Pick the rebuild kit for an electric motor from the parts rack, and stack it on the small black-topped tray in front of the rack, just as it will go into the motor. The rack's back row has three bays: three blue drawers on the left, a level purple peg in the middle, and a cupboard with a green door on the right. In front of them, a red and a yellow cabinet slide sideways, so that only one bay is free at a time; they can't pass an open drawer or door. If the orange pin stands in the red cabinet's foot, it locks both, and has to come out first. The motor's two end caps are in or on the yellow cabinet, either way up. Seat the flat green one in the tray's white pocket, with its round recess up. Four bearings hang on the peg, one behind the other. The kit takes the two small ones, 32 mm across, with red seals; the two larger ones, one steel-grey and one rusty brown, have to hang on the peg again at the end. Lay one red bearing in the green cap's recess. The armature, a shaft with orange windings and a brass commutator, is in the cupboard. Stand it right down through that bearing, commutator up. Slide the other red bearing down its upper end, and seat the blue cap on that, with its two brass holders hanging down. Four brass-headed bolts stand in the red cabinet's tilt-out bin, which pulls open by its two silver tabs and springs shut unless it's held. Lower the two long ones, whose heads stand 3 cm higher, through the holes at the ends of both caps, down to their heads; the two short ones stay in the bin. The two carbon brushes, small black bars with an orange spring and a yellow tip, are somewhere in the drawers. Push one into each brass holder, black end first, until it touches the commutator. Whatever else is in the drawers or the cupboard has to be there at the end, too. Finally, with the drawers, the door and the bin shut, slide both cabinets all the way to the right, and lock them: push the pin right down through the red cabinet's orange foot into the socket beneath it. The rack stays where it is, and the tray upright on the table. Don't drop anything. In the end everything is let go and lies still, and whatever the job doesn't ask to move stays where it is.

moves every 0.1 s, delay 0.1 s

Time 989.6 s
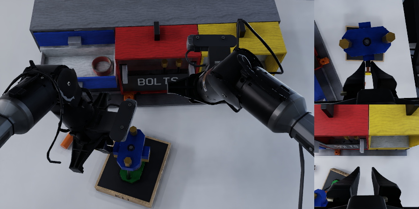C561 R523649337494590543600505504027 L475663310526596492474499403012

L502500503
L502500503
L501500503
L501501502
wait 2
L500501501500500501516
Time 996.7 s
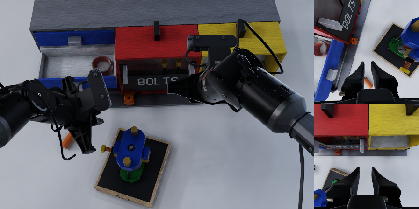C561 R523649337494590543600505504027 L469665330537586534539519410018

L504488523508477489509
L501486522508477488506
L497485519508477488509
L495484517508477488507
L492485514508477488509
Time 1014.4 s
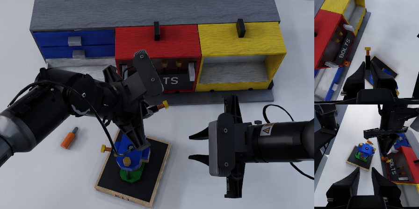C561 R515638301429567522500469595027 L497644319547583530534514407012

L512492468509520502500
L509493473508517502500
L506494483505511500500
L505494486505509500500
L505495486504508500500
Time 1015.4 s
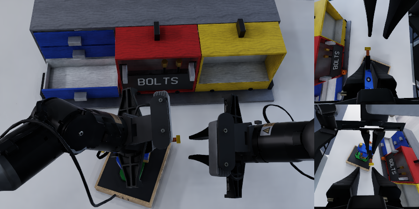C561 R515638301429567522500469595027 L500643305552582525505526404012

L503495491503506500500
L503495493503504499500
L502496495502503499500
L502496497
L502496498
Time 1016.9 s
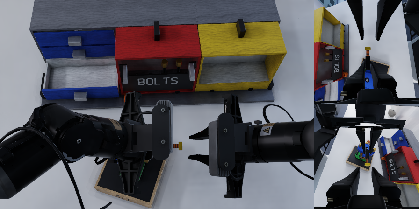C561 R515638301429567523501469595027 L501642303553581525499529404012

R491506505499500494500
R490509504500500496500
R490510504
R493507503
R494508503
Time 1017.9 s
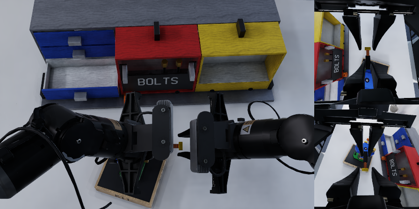C561 R510642303433570524500468595027 L501642303553581525499529404012

R496505499499499500495
R497504499499499500490
R498504499499499499490
R498504499499499499491
R498503500499499499493
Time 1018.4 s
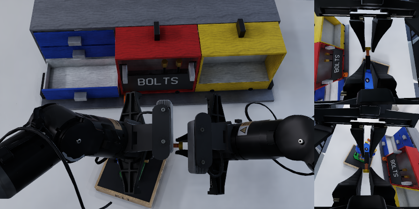C561 R509642303432570523499469595015 L501642303553581525500530404012

R499503500499499499495
R499502501499500499495
R499502500499500500505
hold
hold
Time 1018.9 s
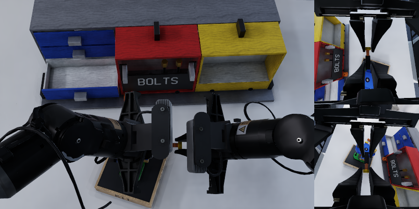C561 R509642303432570522499469595015 L501642303553581525500529404012

hold
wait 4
L501499500500500500514
L501499500500500500511
L500500500500499500505
R501496499 L497502502
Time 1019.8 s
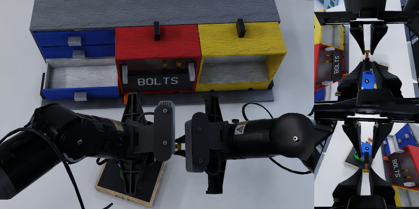C561 R509644303433571521499471596015 L502641302554581524499530405023

R501495500 L497502503
R500495500 L497503503
R500496499 L497502502
R500496499 L498502501
R500497500 L498502501
L498502501
L499502501
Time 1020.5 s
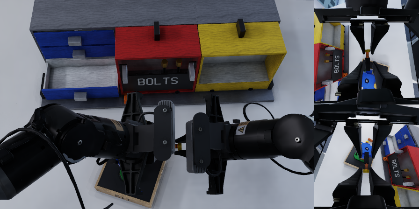C561 R509643303433571522499470595015 L502641302554581525500529404023

hold
hold
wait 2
L492490498
L484480494
R506512499495504502500 L485478505500495495500
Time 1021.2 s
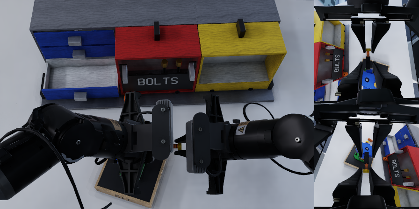C561 R509643303433571522499470595015 L499640302553581525501529404023

R511524498490507504500 L490479517500490489500
R513536498485510505500 L493485526501486485500
R511540499484511505500 L495488529502484483500
R505544501483511505500 L493496529502483484500
R500547502483510505500 L491501528502482485500
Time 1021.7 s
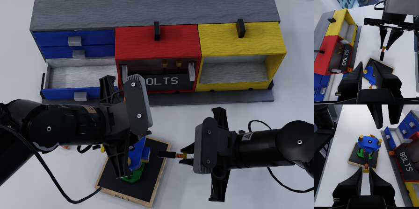C561 R512655301430569517511488599015 L495635312559571538525528407023

R499534502488507503500 L494501519502487489500
R501519502493504501500 L492503518502487490506
R502508501497502500500 L489507520502484490506
R496505501 L483512523502480490508
R491505501 L479514524501478491505
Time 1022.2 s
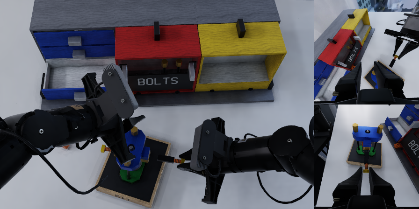C561 R512662302429568516518496598015 L490639321558562553550525417031

R492505501 L475516522501478492506
R495503501 L472517520500477493500
R498503501 L467521516499477495506
R499503501 L464523514497476495505
R499503501 L463524510496477496507
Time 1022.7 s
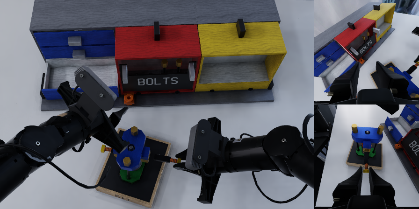C561 R510663303429569516518496598015 L477646328542557570576520438040

R499503501 L462525507496478497505
R499502500 L473519504497484499500
L472519502496484499500
L468521502496483499500
L472520501496485499500
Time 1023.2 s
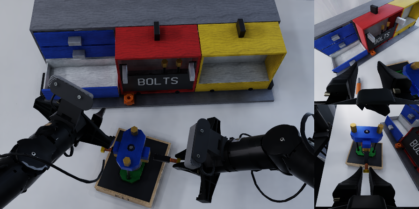C561 R510664303429569515519498598015 L464653330524559577590517459045

L470521501496484499500
L469520501496485500500
L468520500497485501500
L479514500498491501500
L483512500498492500500
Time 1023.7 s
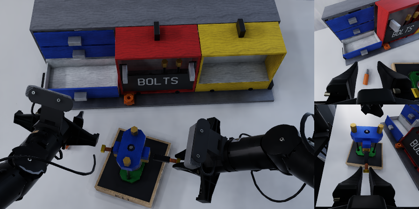C561 R509664303429569515519498598015 L451660330508561579596515478045

L485511500499493501500
L484511500499493501500
L485511499499494501500
L488509500499495501500
L491509500499496501500
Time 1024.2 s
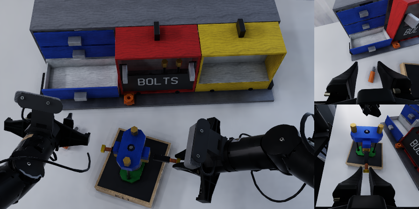C561 R509664303429569515519498598015 L446662330501561579598516487045

L491508500499496501500
L491508499499496501500
L491508499499497501500
L494507500
L497506500
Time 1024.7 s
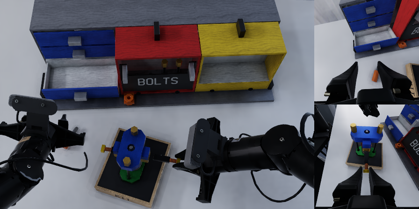C561 R509664303429569515519498598015 L442664330496561579598516492045

L499505500
L499505500
L499505500
L499504500
L500503500
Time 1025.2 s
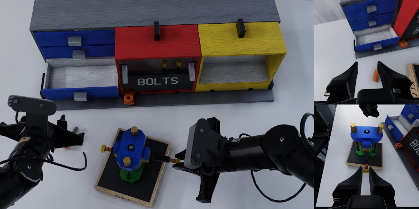C561 R509664303429569515519498598015 L442665330496561579598517492045

hold
hold
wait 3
R498500500
R496499500500499500500
R494500501
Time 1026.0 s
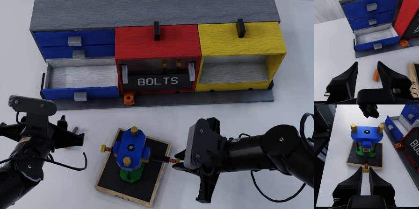C561 R509663303429569515518498598015 L442665330496562579598517492045

R493500502
R492500502
R492500503
R491500503
R491499503
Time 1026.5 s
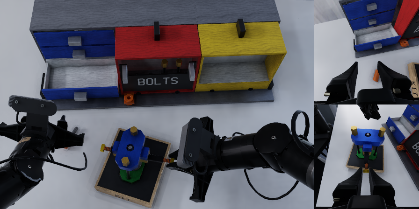C561 R506664303429569514517498599015 L442665330496562579598517492045

R492499503
R496499503
R498499502
R499499500501504500500
R499499498501508500500
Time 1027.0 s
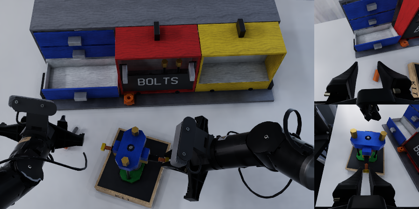C561 R503664303429569514518498598015 L442665330496562579598517492045

R499500496500511500500
R500499495500512501500
R501499496500509501500
R502499497500505501500
R502499499
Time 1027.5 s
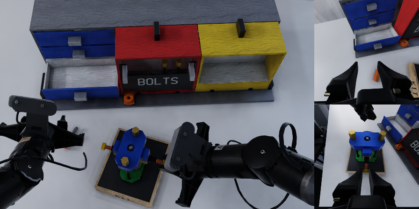C561 R503664302431569522529498596015 L442665330496562579598517492045

R502499499
R502499499
R502499499
R502499499
hold
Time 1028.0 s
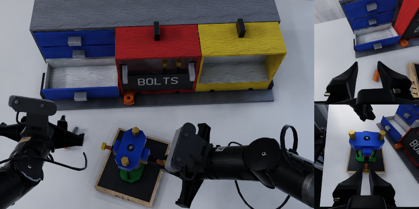C561 R503664302431569523530498595015 L442665330496562579598517492045

hold
hold
hold
R500500501500500500514
R500500500500500500513
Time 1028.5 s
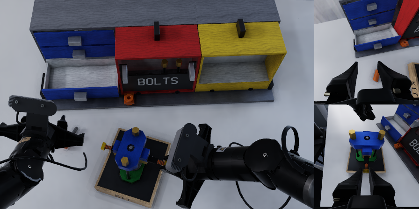C561 R503664302431569523530498595019 L442665330496562579598517492045

R500500500500500500508
hold
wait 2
R504503499
R509506498
R513509495
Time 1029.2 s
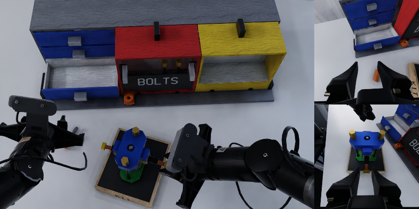C561 R504664301431569523530498595027 L442665330496562579598517492045

R515509496
R510506497
R504502498
R501500498500499500495
R501500498500499500495
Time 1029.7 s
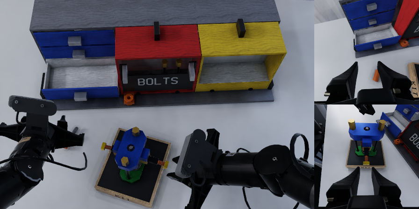C561 R507666301432569524531497595025 L442665330496562579598517492045

R501500498499499500490
R501500498499499500490
R501501499499499500491
R500500499500499500493
R500500499500499500495
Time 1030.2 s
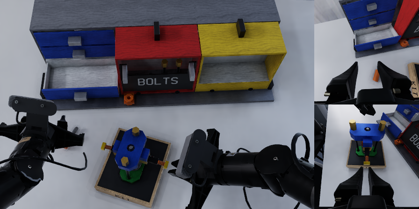C561 R508666300431569523530498595008 L442665330496562579598517492045

R500501500500500500495
hold
hold
hold
hold
R498500501
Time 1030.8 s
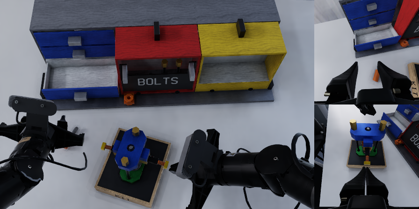C561 R508666300431569523530498596000 L442665330496562579598517492045

R495500502
R493499502
R492499504
R491498505
R491498506
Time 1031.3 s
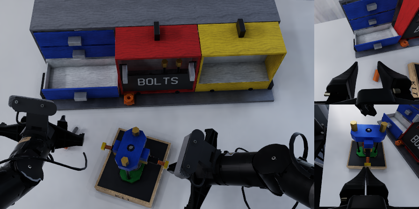C561 R506666300431569523529498596000 L442665330496562579598517492045

R490497506
R490497506
R493498505
R496500504
R498501503
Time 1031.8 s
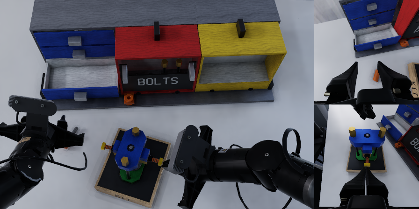C561 R504665301431569523530499595000 L442665330496562579598517492045

R498501503
R501500502
R503500501
R506500500
R507500499
R506500499
